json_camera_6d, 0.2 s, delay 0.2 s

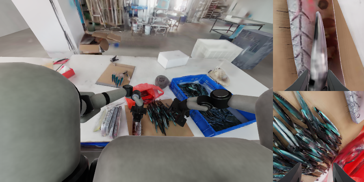R 209 131 560, -42 50 76, -80 -59 -6, 33. L 5 204 633, -11 92 38, -98 -15 8, 20. Base. Camera 676, 4 -69 -72
{"right": {"position": [0.209, 0.131, 0.560], "rotation": [-0.424, 0.634, -0.647, -0.803, -0.593, -0.055], "gripper": 0.033}, "left": {"position": [0.005, 0.204, 0.633], "rotation": [-0.131, 0.362, -0.923, -0.985, -0.154, 0.079], "gripper": 0.020}, "base": [0.000, 0.000, 0.000]}

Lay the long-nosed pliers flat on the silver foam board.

{"right": {"position": [0.209, 0.131, 0.560], "rotation": [-0.424, 0.634, -0.647, -0.803, -0.593, -0.056], "gripper": 0.034}, "left": {"position": [0.003, 0.233, 0.655], "rotation": [-0.128, 0.347, -0.929, -0.986, -0.148, 0.081], "gripper": 0.009}, "base": [0.000, 0.000, -0.001]}
